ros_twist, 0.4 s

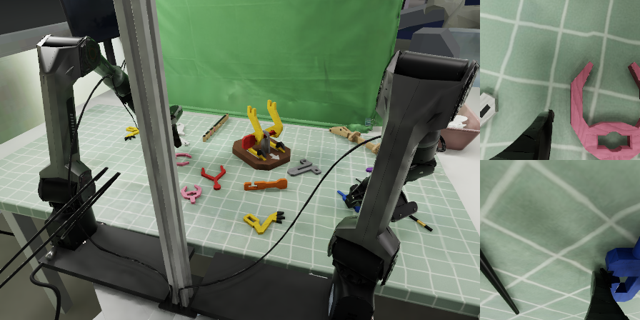R 287 -314 15, 36 35 -86, -71 71 -1, 34. L 352 239 35, 11 -49 -86, -98 -21 -1, 89. Camera -390 -207 531, 81 25 -54, 29 -96 0

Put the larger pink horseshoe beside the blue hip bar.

right_twist: {linear: {x: 0.000, y: 0.000, z: 0.000}, angular: {x: 0.00, y: 0.00, z: 0.00}}
right_gripper: {position: 0.033}
left_twist: {linear: {x: 0.002, y: -0.005, z: -0.023}, angular: {x: 0.00, y: 0.00, z: 0.00}}
left_gripper: {position: 0.090}
